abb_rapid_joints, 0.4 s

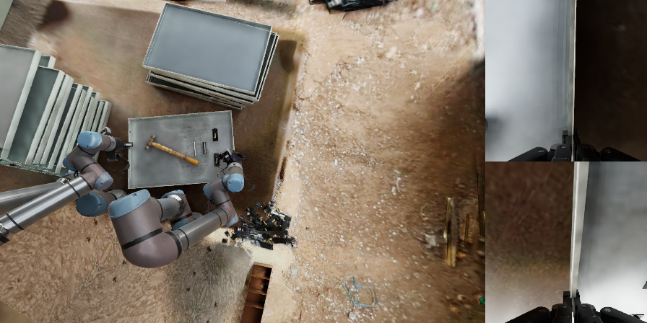R joints 40 -88 144 -160 -54 -65, 470 -352 83, 58 22 -78, -35 94 1, 4. L joints 63 -110 146 -130 -85 -47, 332 246 78, 11 4 -99, -35 94 0, 4. Camera 283 -453 1211, 13 4 -99, 28 -96 0
T_ROB_R: MoveAbsJ [39.7,-87.9,143.6,-159.5,-54.5,-65.4], vmax, fine, tool0;
T_ROB_R: g_MoveTo 3.9;
T_ROB_L: MoveAbsJ [62.7,-109.8,145.8,-130.1,-85.3,-46.9], vmax, fine, tool0;
T_ROB_L: g_MoveTo 4.1;

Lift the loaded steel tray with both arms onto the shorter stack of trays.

T_ROB_R: MoveAbsJ [39.8,-101.1,139.2,-143.7,-55.0,-62.5], vmax, fine, tool0;
T_ROB_R: g_MoveTo 0.3;
T_ROB_L: MoveAbsJ [66.5,-113.0,134.6,-116.3,-85.9,-40.7], vmax, fine, tool0;
T_ROB_L: g_MoveTo 0.3;
